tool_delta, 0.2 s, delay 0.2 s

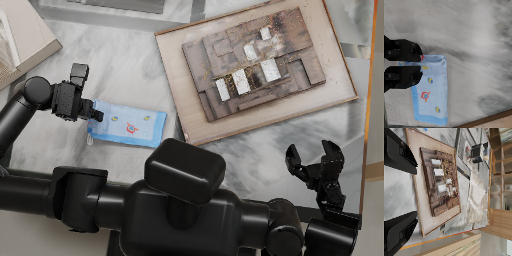R 338 1447 201, -12 57 81, 99 2 14, 82. L -328 1620 304, 14 99 -2, 98 -14 -15, 9. Camera 1703, 0 99 16, 100 0 0

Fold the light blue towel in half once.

L499517481508500500491
